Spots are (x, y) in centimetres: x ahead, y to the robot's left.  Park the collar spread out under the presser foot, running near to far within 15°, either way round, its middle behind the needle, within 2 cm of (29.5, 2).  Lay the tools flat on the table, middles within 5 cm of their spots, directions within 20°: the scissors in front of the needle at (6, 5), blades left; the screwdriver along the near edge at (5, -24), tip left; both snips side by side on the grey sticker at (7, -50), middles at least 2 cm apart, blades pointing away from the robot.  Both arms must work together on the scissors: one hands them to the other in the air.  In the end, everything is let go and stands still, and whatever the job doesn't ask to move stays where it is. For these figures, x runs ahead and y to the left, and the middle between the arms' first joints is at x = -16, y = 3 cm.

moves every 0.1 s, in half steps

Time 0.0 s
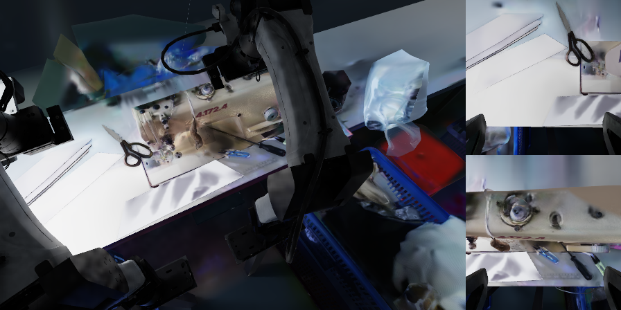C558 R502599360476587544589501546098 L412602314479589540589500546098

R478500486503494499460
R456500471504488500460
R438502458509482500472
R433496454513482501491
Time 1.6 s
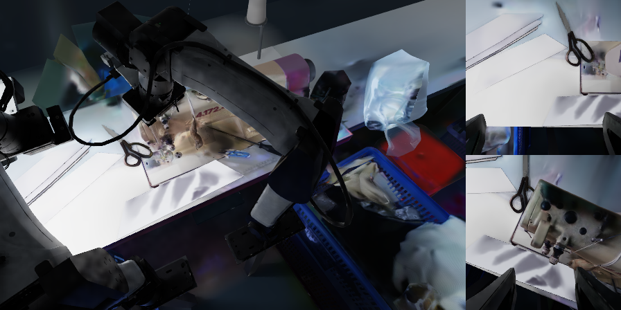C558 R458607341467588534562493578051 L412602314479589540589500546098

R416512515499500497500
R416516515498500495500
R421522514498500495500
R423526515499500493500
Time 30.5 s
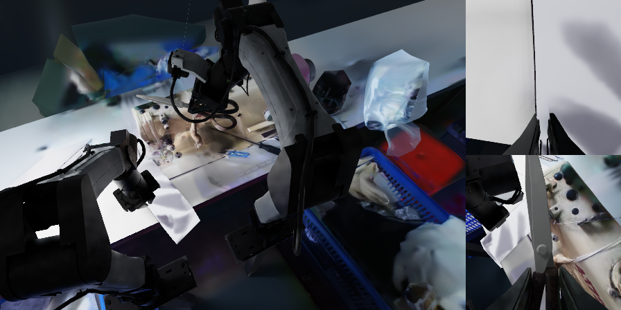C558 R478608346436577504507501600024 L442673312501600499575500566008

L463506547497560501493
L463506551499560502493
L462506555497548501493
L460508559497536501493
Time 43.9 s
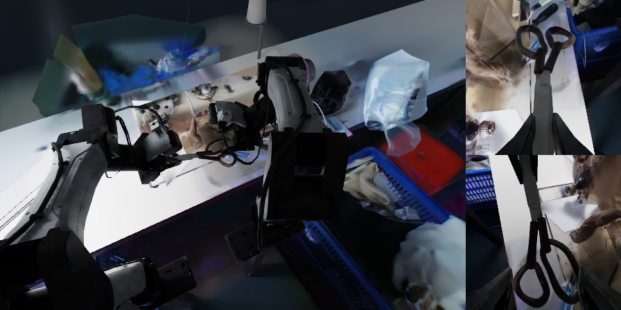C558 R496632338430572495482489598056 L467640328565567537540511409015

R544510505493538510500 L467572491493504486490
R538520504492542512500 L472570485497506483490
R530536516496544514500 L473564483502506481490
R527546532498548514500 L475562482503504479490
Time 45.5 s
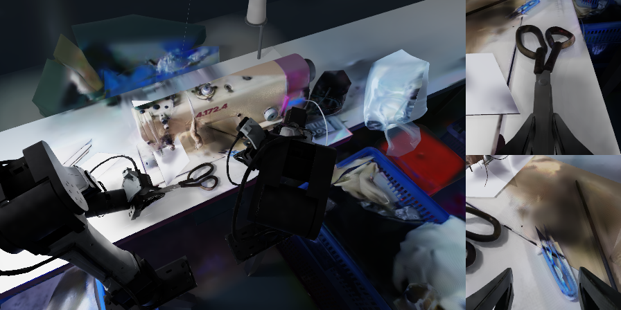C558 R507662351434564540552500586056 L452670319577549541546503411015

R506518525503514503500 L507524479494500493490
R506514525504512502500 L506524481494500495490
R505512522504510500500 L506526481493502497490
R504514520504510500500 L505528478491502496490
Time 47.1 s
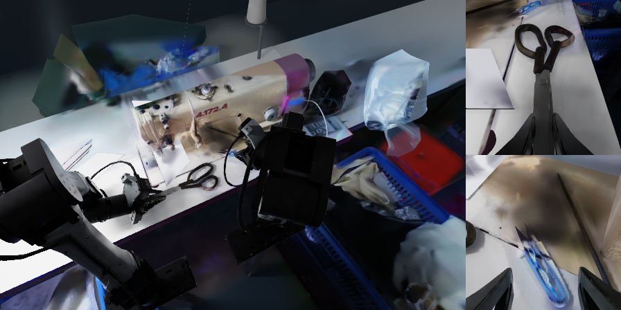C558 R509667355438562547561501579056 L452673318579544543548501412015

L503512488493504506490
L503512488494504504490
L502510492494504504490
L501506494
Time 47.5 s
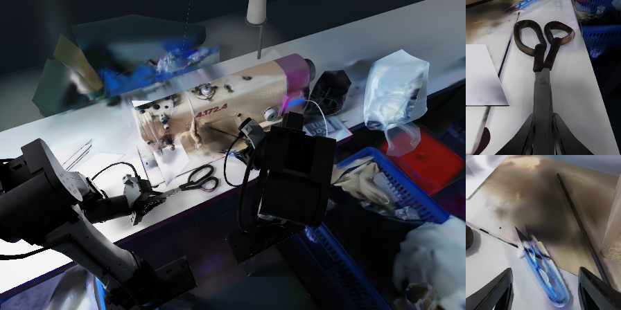C558 R509667355438562547561501579056 L452674317578546542547500412015

L502502496
hold
hold
hold
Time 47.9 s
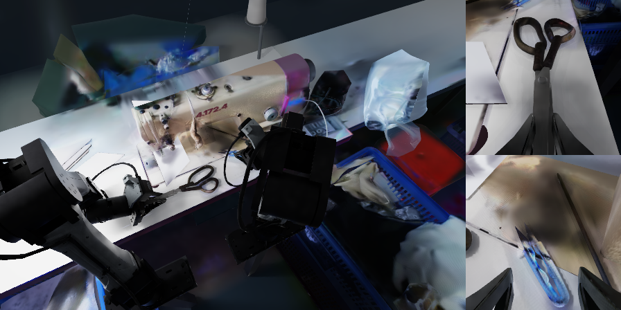C558 R509667355438562547561501579056 L452675317578547541546499411015

hold
hold
hold
hold
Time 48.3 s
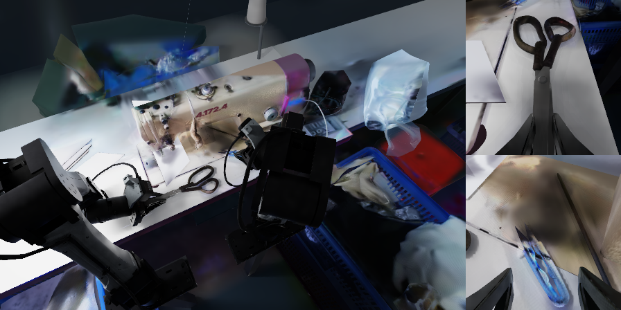C558 R509667355438562547561501579056 L452675317578548540546499411015

R498500499499500502495 L501496503501498498526
R498500499499500502495 L501496503501498498526
L502492505502498496521
L497492512508496497500
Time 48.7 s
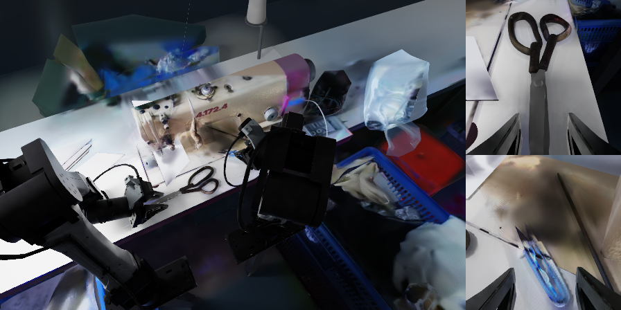C558 R509667355438562547561501579052 L453675315578549538545497411040

L497492512508496497500
L497492512508496497500
L499492513506496496500
L497494512505496498500
L497494512505496498500
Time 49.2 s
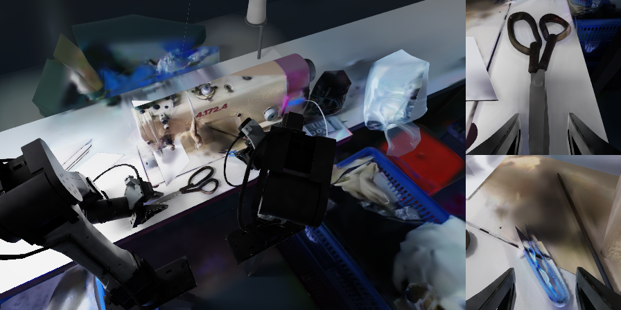C558 R509667355438562547561501579052 L453675315578549538545498411040

L497494512505496498500
L495482506501496503500
L492468503496498509500
L487444499490498522500
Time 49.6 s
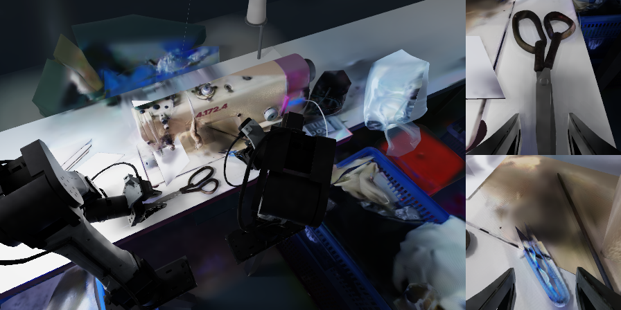C558 R509667355438562547561501579052 L451674316576553539545501411040

L485424493486498526500
L493436490483498519500
R493516506500502500500 L498446486479498512500
R488530512500504500500 L503458479476498509500
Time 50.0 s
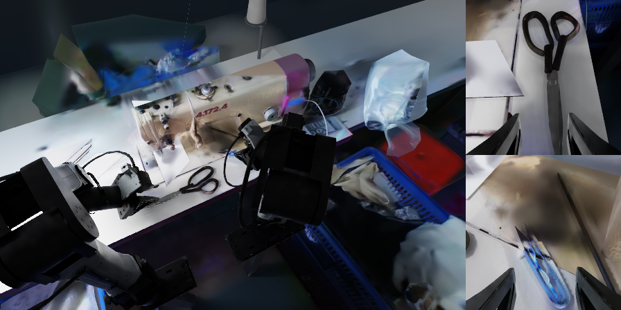C558 R508667355437562547561501579052 L448666317567564538545505411040

R486538516500506500500 L502454481478498510500
R492532523503508497500 L500452487484498510500
R502518529507510494500 L503460488487498505500
R506510529510508493500 L506468487488498503500
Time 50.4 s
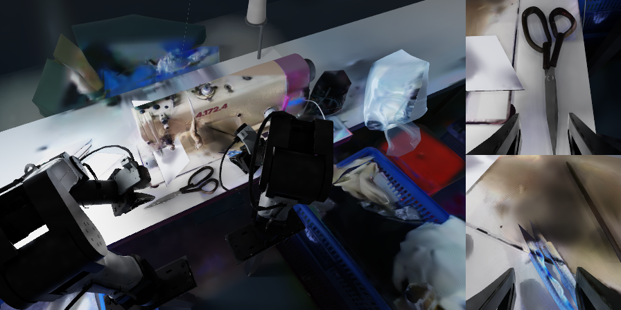C558 R505673355436561546561505579052 L447661316561572534545503411040

R509508524508508493500 L506470487488498503500
R507510519506506492500 L504466491491500505500
R504512515503504493500 L502464495494500504500
R504512515503504493500 L502466495494500504500
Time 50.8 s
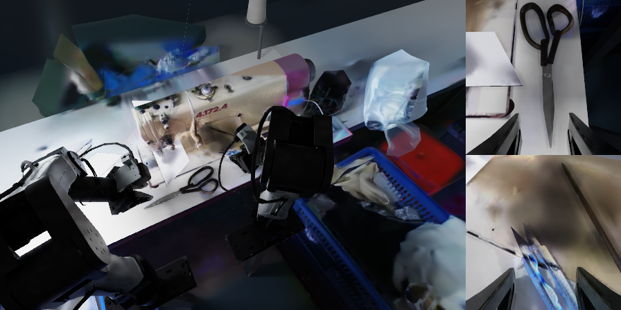C558 R504674357436560548562503578052 L446658315558576530546500411040

R505512513503504493500 L505468494494500504500
R507512510501504494500 L507472494
R506510505499504493500 L507476494
R507510503497504492500 L506480496
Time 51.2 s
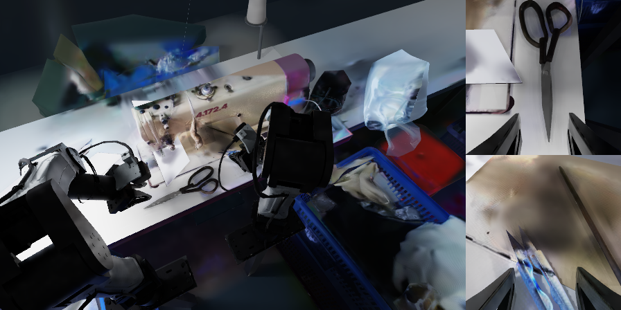C558 R504675358436559549562501579052 L446657314556578528546500411040

R508510502496506494500 L508482497
R508510502496506494500 L507482499
R508510502496504494500 L506482501
R507510499496504494500 L506482501
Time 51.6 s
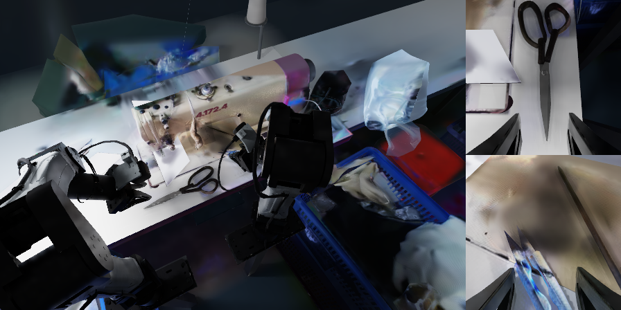C558 R504675358437560550562501578052 L446656314556578528546499411040

R507510499495504496500 L506488501
R505508498495502496500 L506492501
R503508497 L504496500
R503508497 L503498503
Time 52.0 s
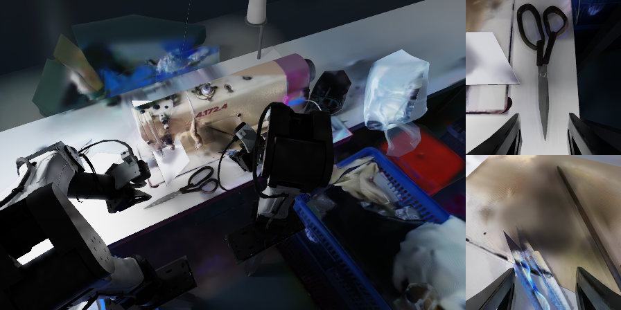C558 R504675359437560550562500578052 L446655313556578527545498411040

R503508497 L503498503
R504508495
R504508495
R504508495
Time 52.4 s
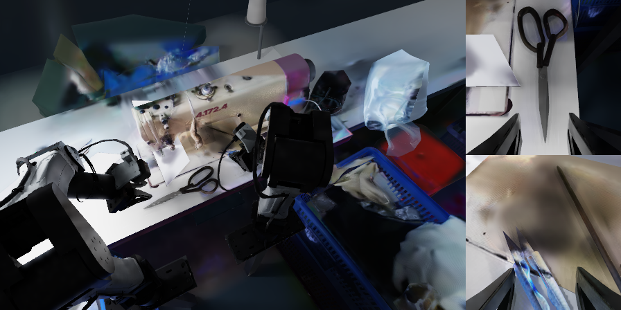C558 R504675359437560550562500578052 L447654314557577528546498411040

R504508495
R504508495
R504508495496502498463
R504508495496502498463
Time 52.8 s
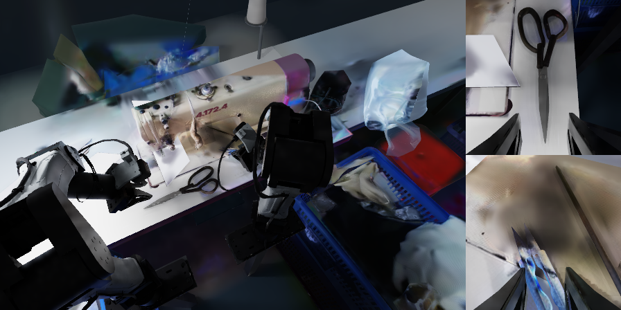C558 R505675359438560550562499578034 L447654314557577528546498411040

R502508495495502498481
R502508492494502499495
R502508492494500499495
R502508492496500500495
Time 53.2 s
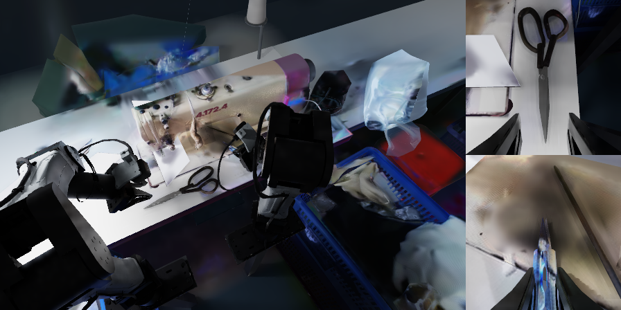C558 R505675359438560551563499578020 L447654314557577528546499411040

R508490488496500498505
R515472482
R516458479
R516448483
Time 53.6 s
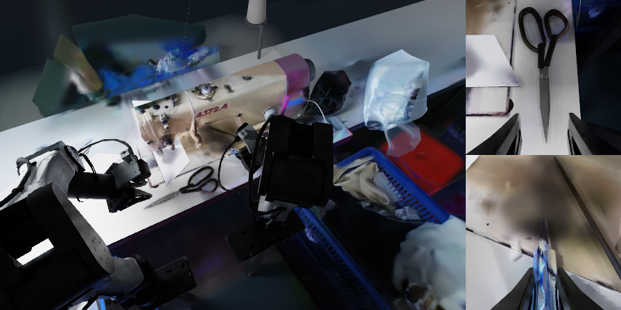C558 R507673356441564549565502576020 L447654314557577528546499411040

R508454497505494502500
R499466502506492505500
R494476504508492506500
R494474508511492505500
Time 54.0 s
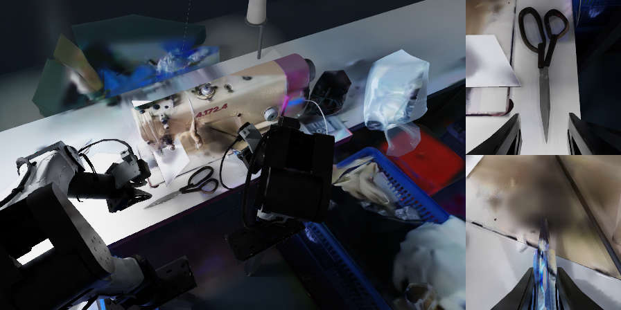C558 R508672354442566547565504576020 L447654314557577528546499411040

R495472515514494504500
R496470518515494505500
R496470518515494505500
R495474515513494506500
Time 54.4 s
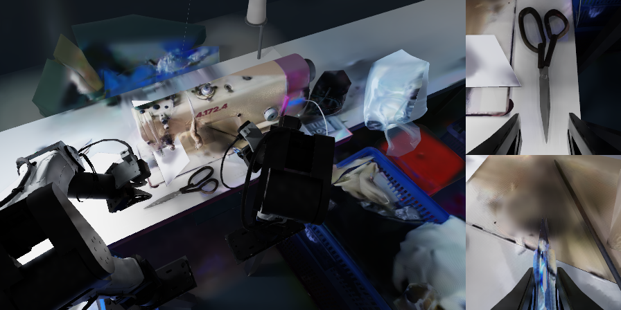C558 R508670355441565548565503576020 L447654314557577528546499411040

R494484508509496504500
R496492505505498502500
R498496504
hold
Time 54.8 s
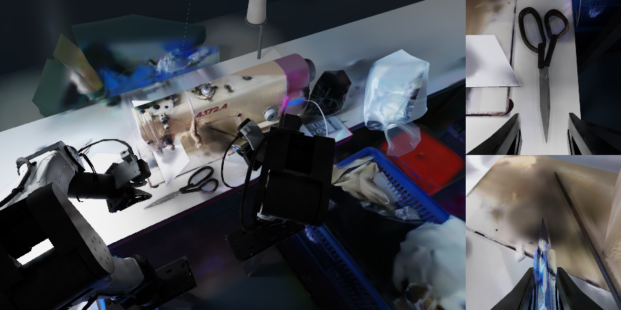C558 R508668356439562549563501578020 L447654314557577528546499411040

hold
hold
hold
R499504497
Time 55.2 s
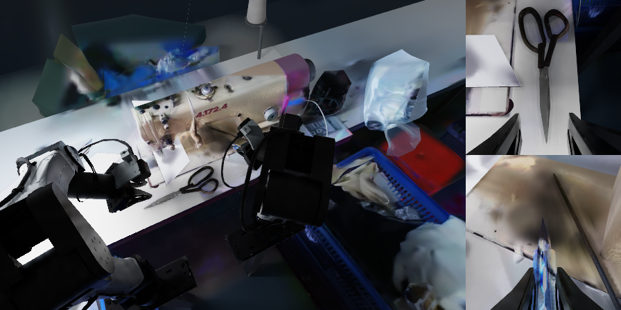C558 R508668356439562550563500578020 L447654314557577528546499411040

R520492489498504499500
R543482482501506498500
R563474474502510496500
R567470469502508496500
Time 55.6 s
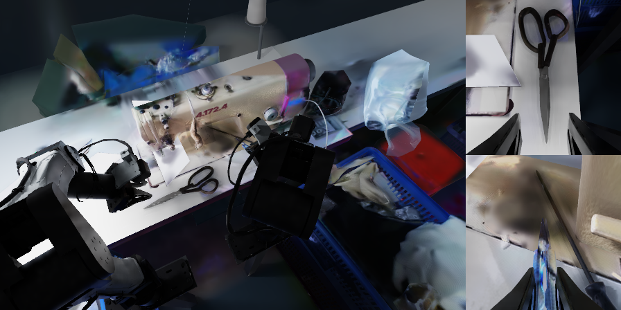C558 R517665356445561556569496572020 L447654314557577528546499411040

R566478466498506499500
R563486467496506500500
R562494475494504504500
R560498484493504506500
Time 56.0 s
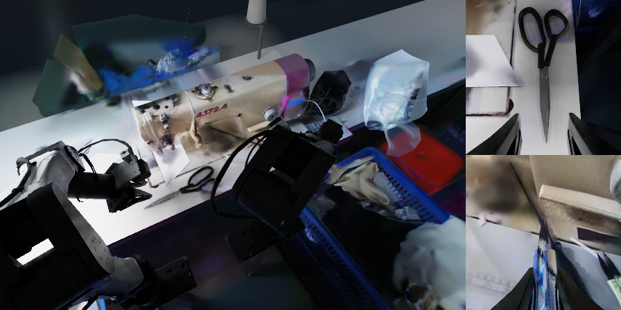C558 R529662354451562561574493566020 L447654314557577528546499411040

R561498497495504506500
R561496506497504507500
R561496515497504507500
R562498517497504507500
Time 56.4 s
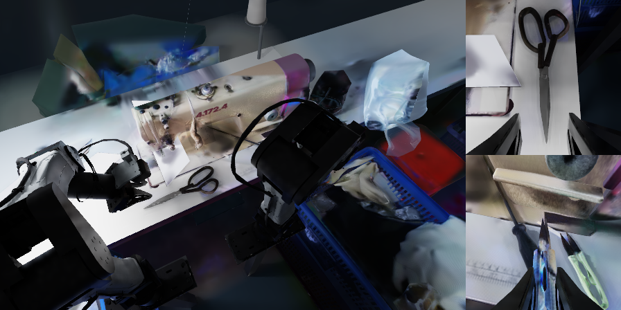C558 R544661356455562564578493562020 L447654314557577528546499411040

R563500522497504507500
R563500522496506509500
R562502524496506509500
R562504524495506511500
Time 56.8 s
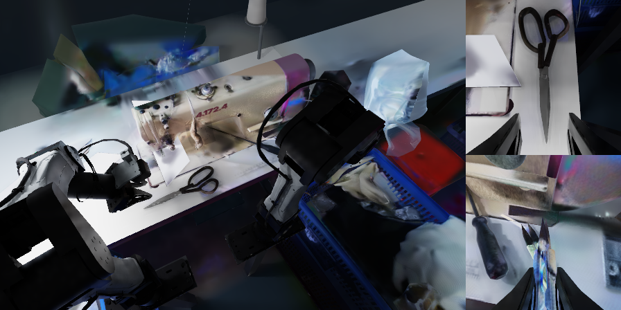C558 R555661361457562566580493559020 L447654314557577528546499411040

R561506526495506511500
R561508526494508513500
R561510526494508513500
R560510527493508515500
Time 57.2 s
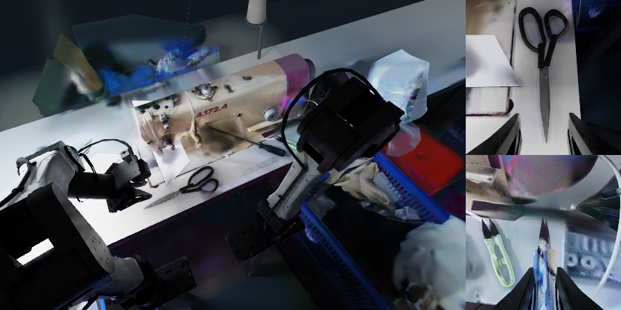C558 R567661367460562568582492556020 L447654314557577528546499411040

R562514528492508514500
R561518526491510516500
R559524525491510516500
R558530522490510517500
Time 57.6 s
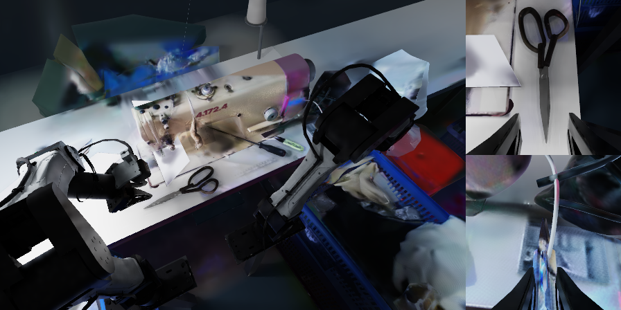C558 R582663374463561569585492553020 L447654314557577528546499411040

R534526511490508517500
R526530510491508516500
R521530507491506516500
R527534512491506516500
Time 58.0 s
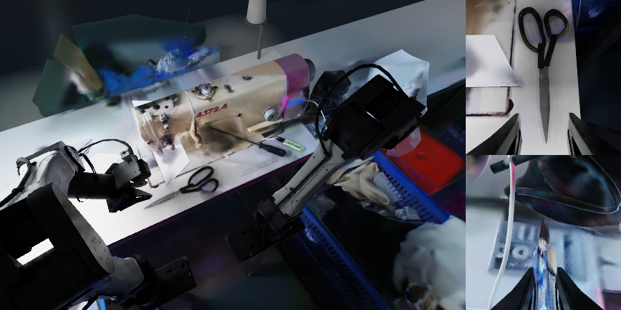C558 R587665378463561570586493551020 L447654314557577528546499411040

R517530506491506516500
R503530503491506516500
R492530503492504514500
R492534507492504512500
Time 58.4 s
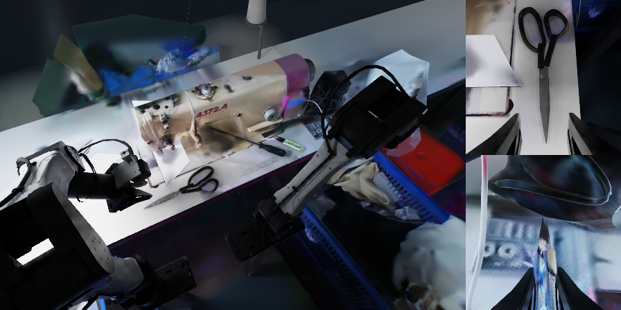C558 R591668380463561570587496549020 L447654314557577528546499411040

R493534510492502512500
R493532510493502510500
R492530514493500510500
R489528515494500508500
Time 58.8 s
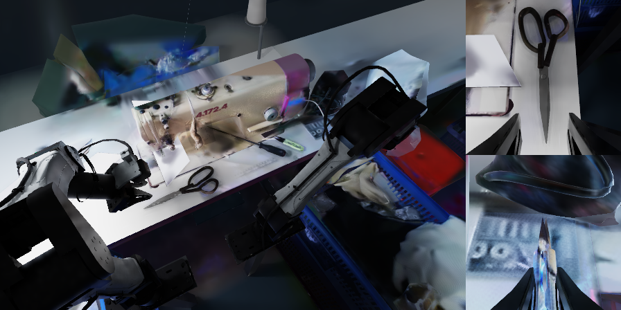C558 R591671381463561570587497549020 L447654314557577528546499411040

R490528513494500508500
R490524507494502508500
R492522503494502508500
R491520500494502508500
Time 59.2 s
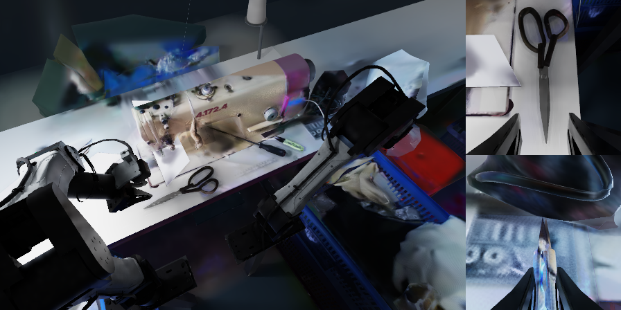C558 R591672383464561570587496548020 L447654314557577528546499411040

R489520499493500510500
R488522497491500509500
R486522496491500509500
R488518497494500508500
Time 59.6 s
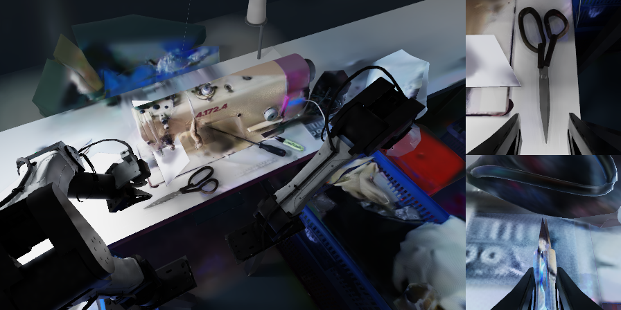C558 R591673383463561570587497548020 L447654314557577528546499411040

R490510498495500506500
R495504498
hold
hold
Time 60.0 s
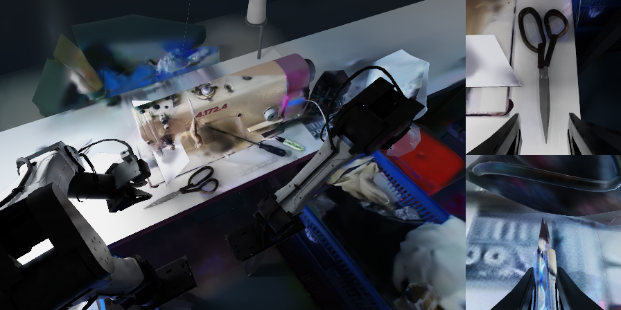C558 R590674383462561569588501548020 L447654314557577528546499411040

hold
hold
hold
R502500501501500498526
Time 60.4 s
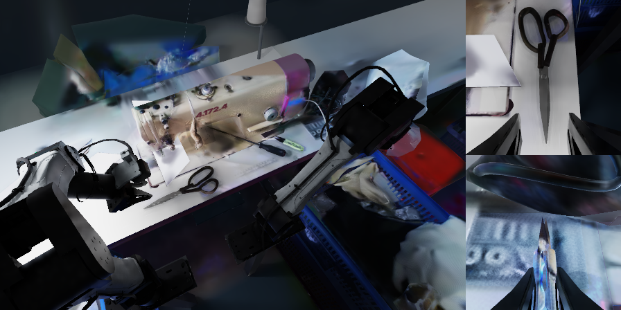C558 R590674382461562569588501548024 L447654314557577528546499411040

R500500500501500498526
R500500500501500498515
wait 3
R502494496
R502488495
R505470489
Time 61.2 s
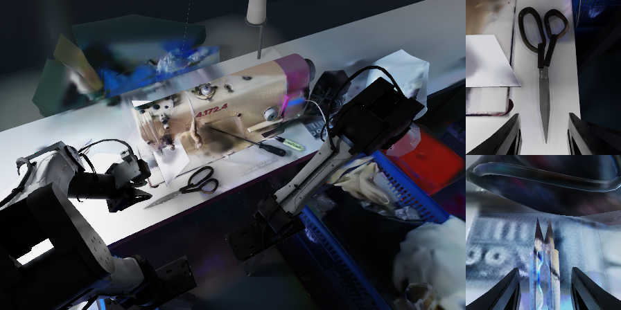C558 R590674382461562569588501548044 L447654314557577528546499411040

R507454484
R488448479497492497500
R470444475498482490500
R449452472497474488500
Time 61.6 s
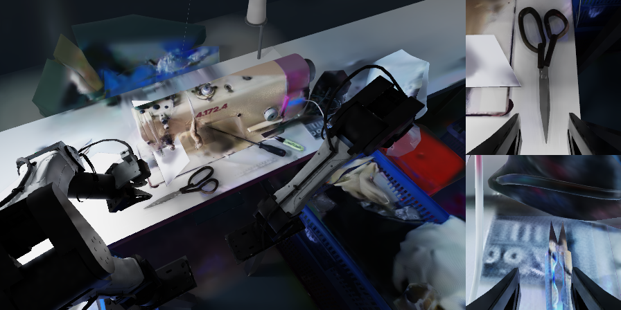C558 R587671380458562566586503552044 L447654314557577528546499411040

R435466468497470488500
R420482463494466489500
R411492459492464490500
R415490455492462490500
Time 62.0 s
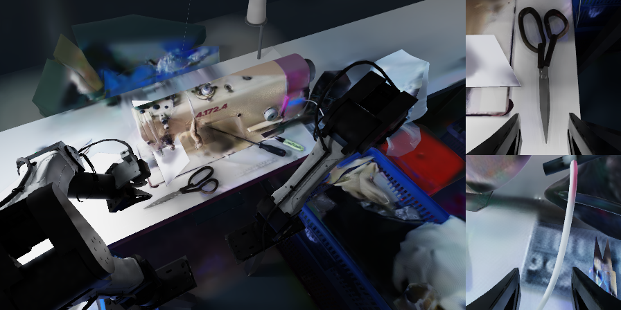C558 R575669377450566557576502565044 L447654314557577528546499411040

R420486455494462489500
R446484464498472490500
R449486462497474492500
R455486464496476494500
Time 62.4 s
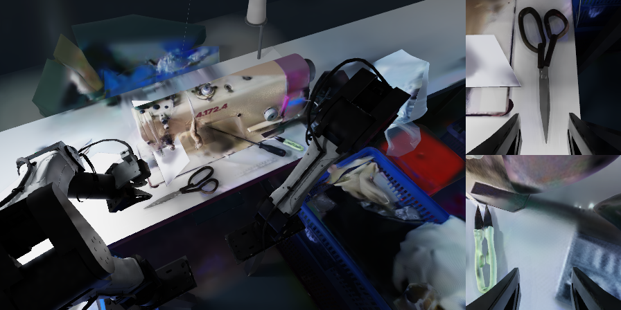C558 R567669373445568549568501574044 L447654314557577528546499411040

R451488462496476494500
R461486469498480495500
R468486470497482497500
R473484472497484497500
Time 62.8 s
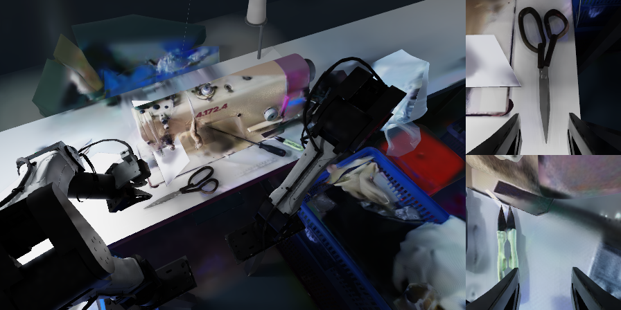C558 R562669371442569544560500580044 L447654314557577528546499411040

R471486471497486497500
R469484471497486497500
R473484472496488498500
R474484475496488498500
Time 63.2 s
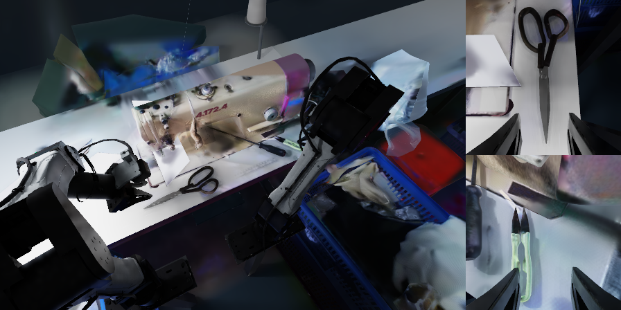C558 R559668368440570540556500583044 L447654314557577528546499411040

R474486475496488498500
R476486476496488498500
R481486478498490499500
R487486481498494499500
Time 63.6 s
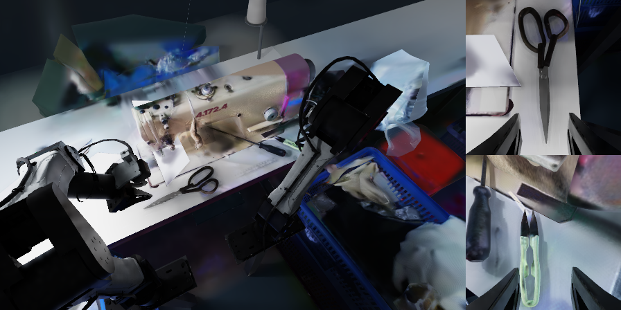C558 R557668367439570538553500585044 L447654314557577528546499411040

R490486482
R490486482
R492486483
R493488486
